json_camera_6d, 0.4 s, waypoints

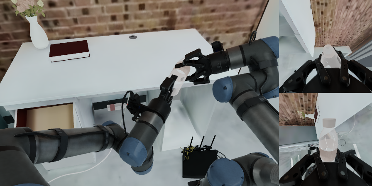R 154 -76 742, -89 22 40, 42 74 52, 59. L 124 -35 707, 47 -67 57, -6 -67 -74, 60. Camera 603, 0 -75 -66
{"right": {"position": [0.154, -0.076, 0.742], "rotation": [0.182, -0.629, 0.756, 0.422, 0.744, 0.518], "gripper": 0.059}, "left": {"position": [0.124, -0.035, 0.707], "rotation": [-0.879, -0.313, 0.359, -0.062, -0.672, -0.738], "gripper": 0.060}}

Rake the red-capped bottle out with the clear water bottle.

{"right": {"position": [0.154, -0.076, 0.742], "rotation": [0.182, -0.630, 0.755, 0.421, 0.744, 0.519], "gripper": 0.025}, "left": {"position": [0.124, -0.035, 0.707], "rotation": [-0.879, -0.313, 0.358, -0.061, -0.672, -0.738], "gripper": 0.021}}
